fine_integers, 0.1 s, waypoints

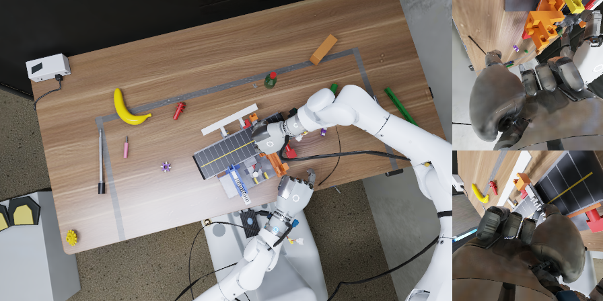R 517 -68 116, 48 5 -88, 18 -98 4, 8, tips -57 -155 226, -55 -169 225, -28 -145 132, -7 -147 129, 13 -153 122. L 344 -151 136, 42 -28 -86, 77 -39 51, 53, tips -73 137 219, -73 202 221, -33 152 123, -12 154 120, 8 159 113. Camera 404 98 1133, 10 -3 -99, -28 -96 0
51706,-6777,11593,-30259,-2994,-7794,849,-5660,-15482,22628,-5528,-16899,22504,-2824,-14534,13190,-713,-14677,12904,1267,-15275,12191,34404,-15066,13591,22665,13593,3104,5271,-7251,13668,21915,-7345,20175,22067,-3262,15168,12268,-1170,15371,12039,825,15942,11320

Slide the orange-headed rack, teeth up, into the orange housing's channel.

51175,-6930,11572,-30275,-3008,-7827,0,-5683,-15440,22645,-5536,-16919,22512,-2824,-14534,13190,-713,-14676,12904,1267,-15276,12191,34412,-15069,13601,22677,13594,3088,5506,-7268,13687,21909,-7311,20088,22067,-3266,15178,12255,-1170,15371,12039,825,15942,11320
